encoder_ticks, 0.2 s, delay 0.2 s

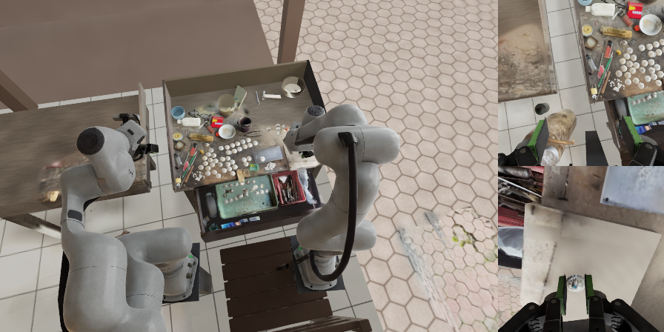R joints -5 16 3 -139 -4 155 -108, 487 -324 37, -1 -1 -100, 94 34 -1, 25. L joints 5 -63 7 -161 2 125 9, 344 360 384, 46 0 -89, 0 -100 0, 88. Camera -196 -5 1238, 47 -3 -88, -7 -100 0
1986,2233,2082,464,2008,3813,814,25,2100,1332,2124,216,2071,3465,2148,88

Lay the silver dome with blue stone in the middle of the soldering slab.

1983,2233,2088,460,2013,3820,804,1,2100,1332,2124,216,2071,3465,2148,88
